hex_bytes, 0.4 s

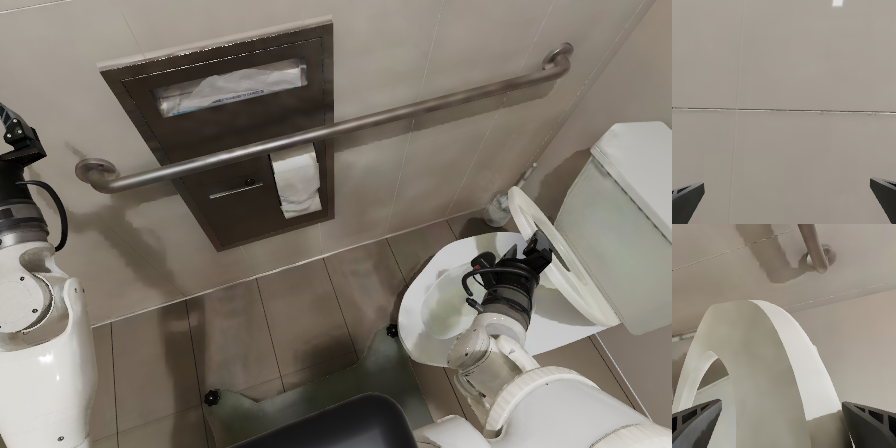R 378 691 328, 49 26 83, 36 -93 9, 57. L -529 415 407, -41 -35 84, 91 -6 42, 84. Camera 691, 0 88 48, 100 0 0

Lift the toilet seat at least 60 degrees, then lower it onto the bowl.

8DF4186EC8B17AE87255B800800800800800800000
